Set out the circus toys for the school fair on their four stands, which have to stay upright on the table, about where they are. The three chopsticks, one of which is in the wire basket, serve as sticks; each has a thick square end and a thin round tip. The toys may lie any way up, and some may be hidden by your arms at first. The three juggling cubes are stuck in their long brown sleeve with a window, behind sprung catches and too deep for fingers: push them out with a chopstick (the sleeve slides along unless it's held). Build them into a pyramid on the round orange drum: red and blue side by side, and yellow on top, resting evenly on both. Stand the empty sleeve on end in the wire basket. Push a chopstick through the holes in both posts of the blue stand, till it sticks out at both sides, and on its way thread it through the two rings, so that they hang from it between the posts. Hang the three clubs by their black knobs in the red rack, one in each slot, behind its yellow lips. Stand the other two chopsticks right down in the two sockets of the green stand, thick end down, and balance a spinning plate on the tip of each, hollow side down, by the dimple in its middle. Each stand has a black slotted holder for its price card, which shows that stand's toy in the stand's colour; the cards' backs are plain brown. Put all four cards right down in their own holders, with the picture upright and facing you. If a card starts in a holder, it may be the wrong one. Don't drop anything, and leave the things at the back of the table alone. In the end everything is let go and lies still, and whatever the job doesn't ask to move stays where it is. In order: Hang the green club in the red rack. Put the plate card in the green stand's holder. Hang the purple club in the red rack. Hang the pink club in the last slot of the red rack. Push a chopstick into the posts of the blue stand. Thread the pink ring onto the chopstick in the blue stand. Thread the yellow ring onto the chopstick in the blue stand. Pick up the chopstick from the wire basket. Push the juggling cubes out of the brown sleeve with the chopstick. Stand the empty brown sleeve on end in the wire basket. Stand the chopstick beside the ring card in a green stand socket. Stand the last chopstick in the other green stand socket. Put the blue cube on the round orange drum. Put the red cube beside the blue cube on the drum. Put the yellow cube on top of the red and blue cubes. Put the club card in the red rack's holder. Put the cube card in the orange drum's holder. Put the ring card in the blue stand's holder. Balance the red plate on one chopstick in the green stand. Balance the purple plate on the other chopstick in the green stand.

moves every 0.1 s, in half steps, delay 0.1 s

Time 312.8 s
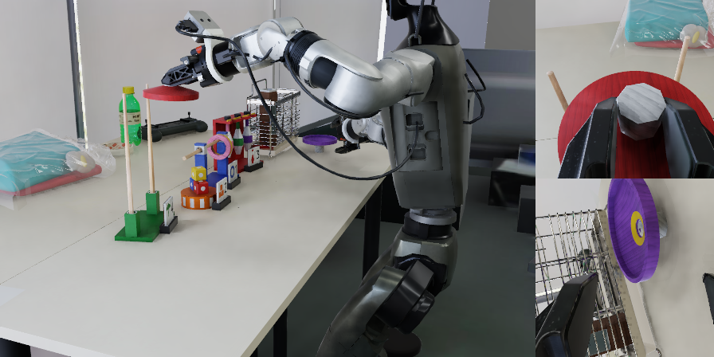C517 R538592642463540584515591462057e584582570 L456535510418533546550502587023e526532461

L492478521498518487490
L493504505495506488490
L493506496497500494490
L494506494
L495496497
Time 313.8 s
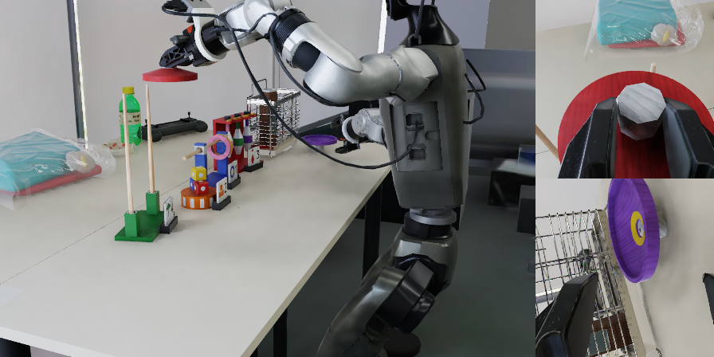C517 R538592642463540584515591462057e584582570 L455531514425539554559501581023e520529465

L500494500
hold
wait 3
L476500481
L453500461
L458508461
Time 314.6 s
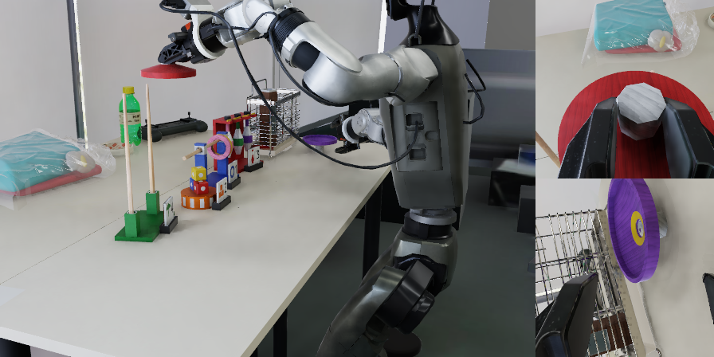C517 R538592642463540584515591462057e584582570 L453529514426536556560500580023e520529466

L455518458498494496490
L449516456
L441512447
L443516446495496497490
L466518464495496497490
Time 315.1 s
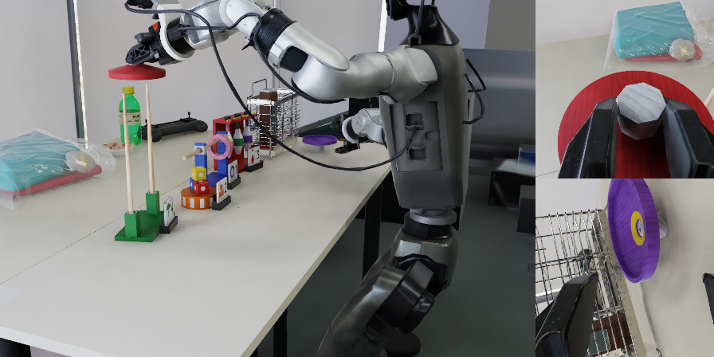C517 R538592642463540584515591462057e584582570 L442529504425535556559498581023e516529469

L483530478495496497490
L493536492
L497530498
L498516503
L501510505
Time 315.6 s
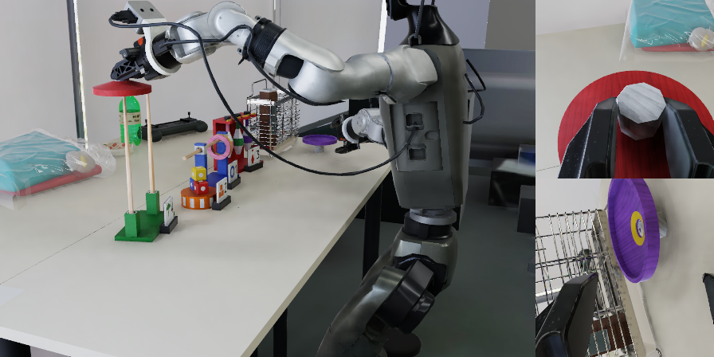C517 R538592642463540584515591462057e584582570 L438535500424538553557499582023e515530470

L501510505
L501510505
L501510503
L501510503
L502512504
